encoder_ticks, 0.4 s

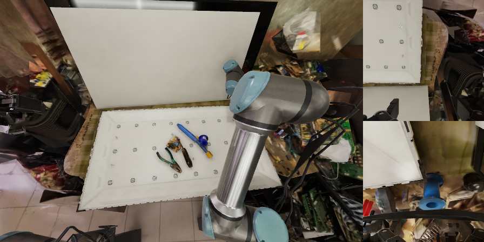R joints 70 -50 86 -130 -138 83, 641 -607 93, -20 -71 -67, 96 -26 -1, 88. L joints 72 -126 112 -103 -81 -15, 375 368 411, 47 1 -88, 1 100 2, 88. Camera 69 2 751, 55 -14 -82, -15 -99 7
2845,1475,3022,570,482,2994,88,2866,611,3326,879,1128,1879,88

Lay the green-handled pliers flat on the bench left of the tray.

2849,1467,3018,582,482,3001,88,2866,611,3326,879,1128,1879,88
